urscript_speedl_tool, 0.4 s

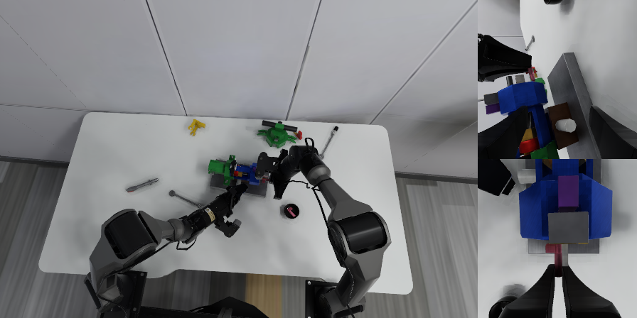R 108 884 288, -25 97 2, 19 3 98, 7. L -2 897 245, 68 43 60, -34 90 -26, 70. Camera 958, -1 92 38, 100 1 0

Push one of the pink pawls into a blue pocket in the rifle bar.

speedl(in_tool([0.005, 0.001, 0.002, -0.01, 0.01, 0.00]), a=5) # right
rq_move(247) # right
speedl(in_tool([0.000, 0.000, 0.000, 0.00, 0.00, 0.00]), a=5) # left
rq_move(75) # left
